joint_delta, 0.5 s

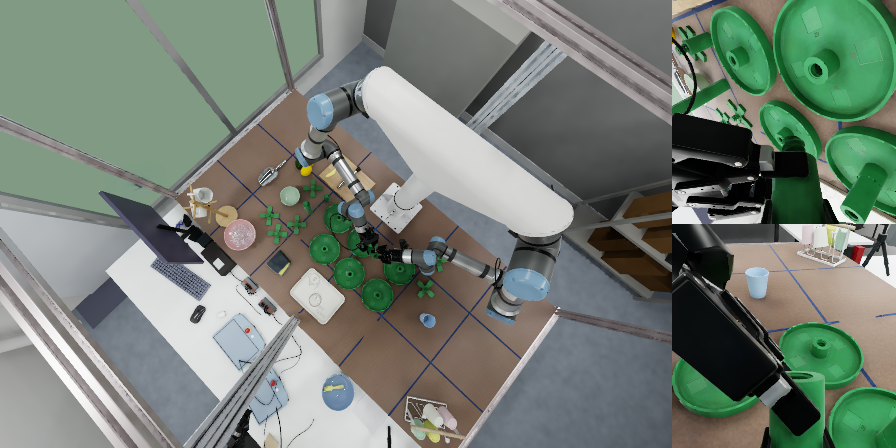R joints 19 -59 98 -39 94 9, 361 56 180, 26 70 -67, 95 -30 6, 40. L joints -15 -104 -108 -156 -73 106, 366 79 204, 51 -68 -52, 26 71 -66, 41. Camera 554 -51 1503, -13 -12 -98, -67 74 0

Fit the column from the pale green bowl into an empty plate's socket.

R500498503500500500523 L502503500499507497460
